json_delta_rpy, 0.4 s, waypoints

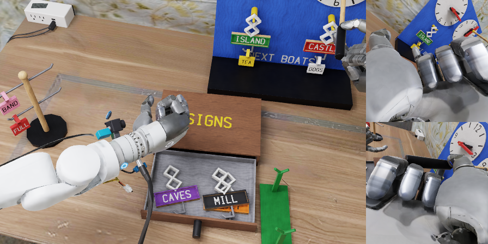R 705 -186 349, 56 81 14, 10 -23 97, 11, tips -38 -150 230, -39 -172 232, -15 -140 134, 6 -140 130, 26 -146 123. L 622 145 169, 97 25 0, 25 -97 0, 50, tips -46 141 226, -46 203 228, -16 156 126, 5 157 121, 24 162 112. Camera 36 -18 883, 59 12 -80, 20 -98 0

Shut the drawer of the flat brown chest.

{"right": {"position": {"x": 1.0, "y": -16.8, "z": 0.2}, "rotation": {"roll": 0.0, "pitch": 0.1, "yaw": -0.1}, "grip": 0.00, "thumb": {"thumb_x": -0.3, "thumb_y": 0.6, "thumb_z": 0.3}, "index": {"index_x": 0.0, "index_y": 0.1, "index_z": 0.0}, "ring": {"ring_x": 0.0, "ring_y": 0.1, "ring_z": 0.1}}, "left": {"position": {"x": 0.0, "y": 0.0, "z": -0.1}, "grip": 0.55, "thumb": {"thumb_x": 0.1, "thumb_y": 0.3, "thumb_z": 0.0}, "index": {"index_x": 0.2, "index_y": -0.6, "index_z": 0.0}}}
